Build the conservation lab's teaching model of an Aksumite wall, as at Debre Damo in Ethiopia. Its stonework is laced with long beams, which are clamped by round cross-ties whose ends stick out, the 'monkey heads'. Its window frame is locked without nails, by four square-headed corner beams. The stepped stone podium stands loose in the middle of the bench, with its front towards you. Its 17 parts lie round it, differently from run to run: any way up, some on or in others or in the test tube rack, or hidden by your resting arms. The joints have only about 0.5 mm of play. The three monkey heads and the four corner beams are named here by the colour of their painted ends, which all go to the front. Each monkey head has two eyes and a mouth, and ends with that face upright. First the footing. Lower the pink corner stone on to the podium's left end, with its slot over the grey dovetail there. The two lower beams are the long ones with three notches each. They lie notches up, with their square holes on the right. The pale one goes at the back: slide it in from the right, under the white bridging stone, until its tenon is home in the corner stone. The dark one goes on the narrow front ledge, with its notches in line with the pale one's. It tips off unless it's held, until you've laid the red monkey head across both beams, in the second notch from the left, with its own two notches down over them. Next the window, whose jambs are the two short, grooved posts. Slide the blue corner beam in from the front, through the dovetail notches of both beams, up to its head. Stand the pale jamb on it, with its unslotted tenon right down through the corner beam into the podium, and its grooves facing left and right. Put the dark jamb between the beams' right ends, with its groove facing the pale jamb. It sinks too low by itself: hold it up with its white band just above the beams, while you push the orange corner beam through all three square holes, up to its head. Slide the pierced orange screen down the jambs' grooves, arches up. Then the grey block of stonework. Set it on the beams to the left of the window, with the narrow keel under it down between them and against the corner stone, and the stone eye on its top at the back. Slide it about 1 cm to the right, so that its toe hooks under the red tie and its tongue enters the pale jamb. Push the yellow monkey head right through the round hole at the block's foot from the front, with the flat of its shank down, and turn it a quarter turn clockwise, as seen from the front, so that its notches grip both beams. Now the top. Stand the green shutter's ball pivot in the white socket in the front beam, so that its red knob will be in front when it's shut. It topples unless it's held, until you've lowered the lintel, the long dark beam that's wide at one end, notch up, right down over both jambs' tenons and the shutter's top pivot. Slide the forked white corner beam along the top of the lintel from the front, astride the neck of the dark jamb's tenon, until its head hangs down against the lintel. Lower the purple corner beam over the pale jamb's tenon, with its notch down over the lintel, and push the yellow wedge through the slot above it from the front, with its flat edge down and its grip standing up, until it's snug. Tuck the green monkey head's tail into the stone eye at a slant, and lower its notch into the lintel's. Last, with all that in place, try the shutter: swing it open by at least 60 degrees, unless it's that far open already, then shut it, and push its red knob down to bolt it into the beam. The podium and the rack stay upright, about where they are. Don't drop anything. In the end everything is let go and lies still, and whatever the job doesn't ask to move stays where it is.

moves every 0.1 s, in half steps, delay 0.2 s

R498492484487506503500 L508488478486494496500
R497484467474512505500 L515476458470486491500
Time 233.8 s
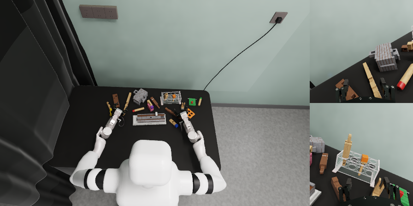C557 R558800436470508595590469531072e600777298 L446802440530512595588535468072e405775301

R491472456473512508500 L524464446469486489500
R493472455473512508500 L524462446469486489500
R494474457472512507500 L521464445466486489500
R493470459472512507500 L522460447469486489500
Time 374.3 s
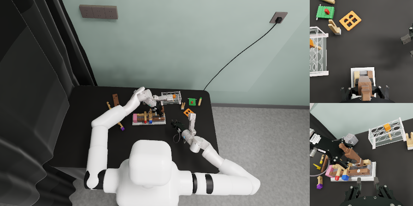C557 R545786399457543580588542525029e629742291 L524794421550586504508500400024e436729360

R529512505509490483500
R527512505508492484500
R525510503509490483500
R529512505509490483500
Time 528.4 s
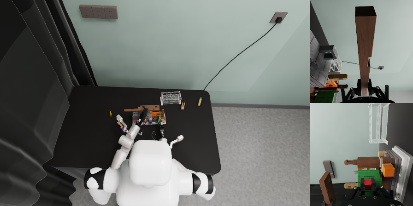C557 R522799405491500600500600500014e586785289 L499771413543500590500400500014e438787281

L529514511
L525514509
L521514507e490500523
L518510506e483500524
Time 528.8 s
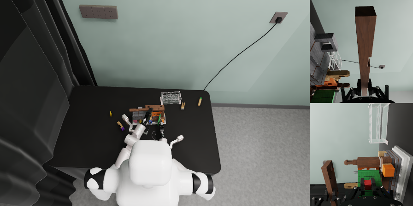C557 R522799405491500600500600500014e586785289 L505773415544499590500400499014e439788286

L512508506
L507510502
L501512502
L501516502e483498511
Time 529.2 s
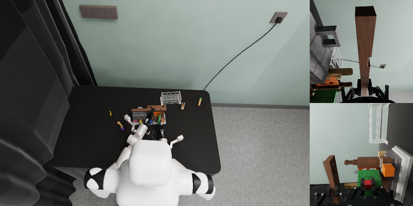C557 R522799405491500600500600500014e586785289 L508776416544499590500400499014e438788289

L501516502e481498512
L500508503
hold
hold
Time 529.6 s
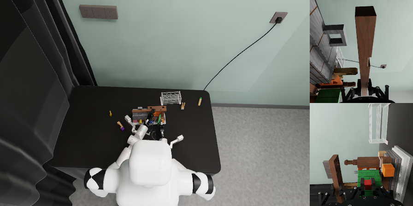C557 R522799405491500600500600500014e586785289 L509778416544499590500400499014e436788290

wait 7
L500504500499500498509
L500510500
L500512500
L500514500
L500512500
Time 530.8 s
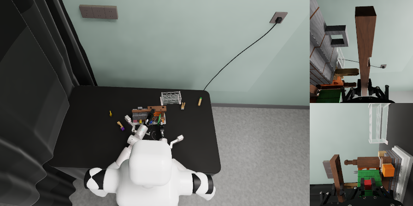C557 R522799405491500600500600500014e586785289 L508779417544499590500400499014e436788290

L499514498e487498506
L500514497e485498507
L502512499
L501510502
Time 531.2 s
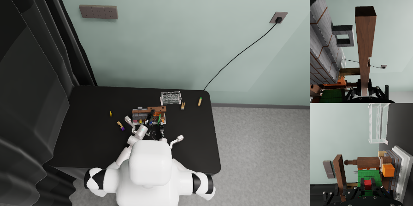C557 R522799405491500600500600500014e586785289 L508781416544499590499400500014e435787291

L500510500
L500510500
L502512499
L502510499
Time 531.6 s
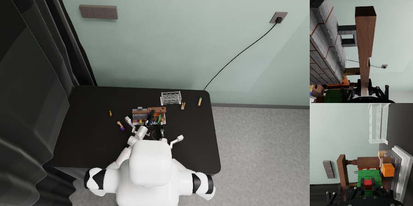C557 R522799405491500600500600500014e586785289 L508783417544499590499400499014e434787291

L502504499
hold
hold
L502506499
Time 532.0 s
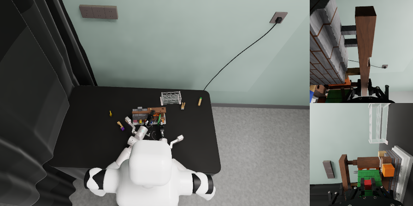C557 R522799405491500600500600500014e586785289 L508784417544499590500400499014e434787291

L502512499
L500516500
L502516499
L502516499
L500516497
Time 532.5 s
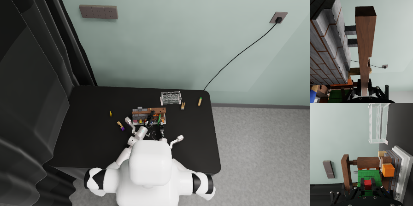C557 R522799405491500600500600500014e586785289 L508786417544499590500400499014e434787291

L500514497
L502514499
L500512500
L502510499e492498506
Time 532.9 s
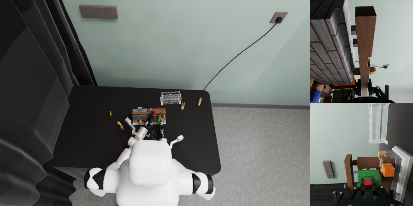C557 R522799405491500600500600500014e586785289 L508788417544499590500400499014e434787291

L502508499e492498506
L500506500
L500508500
L500510500
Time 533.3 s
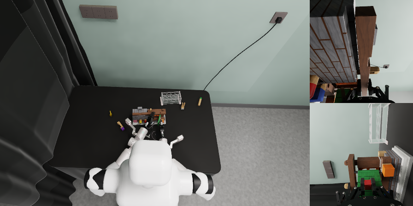C557 R522799405491500600500600500014e586785289 L508789417544499590499400500014e433787291

L498512501
L500514500
L500514500
L500512500
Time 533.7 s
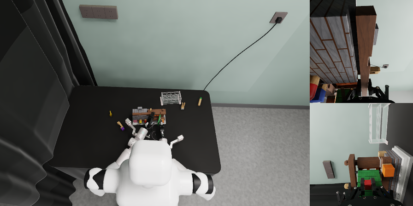C557 R522799405491500600500600500014e586785289 L508790417544498590499400498014e433787291

L500512500
L500512500
L500512500
L500512500
L498512501
hold
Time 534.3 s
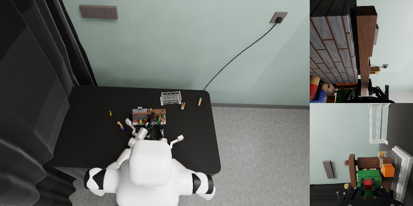C557 R522799406491500600500600500014e586785289 L508791417544499590500400499014e434787292

hold
hold
R500500500500500500514 L500500500500500500514
R500500500500500500510 L500500500500500500511
R500498500500500500506 L500498500500500500506
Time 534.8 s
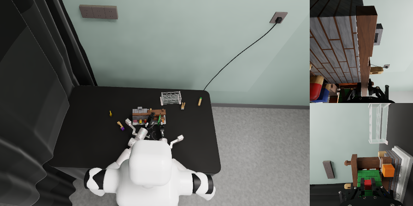C557 R522799406491500600500600500016e586785289 L508792417544499590500400500016e434787292

hold
hold
L502496499
R501498489 L496498488
